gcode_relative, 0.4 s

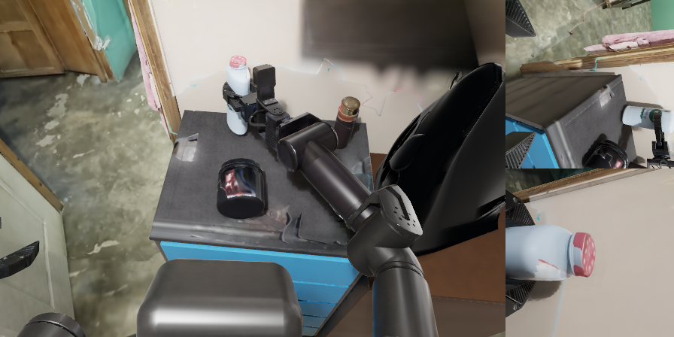R 765 71 167, 83 49 -26, 49 -87 -7, 56. L 266 439 195, 76 -32 -57, -39 -92 1, 103. Camera 0 -48 867, 57 5 -82, 10 -100 0

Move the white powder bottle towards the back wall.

T1 G91 G1 X0.4 Y0.3 Z-5.0 A0.0 B0.0 C0.0 S15.6
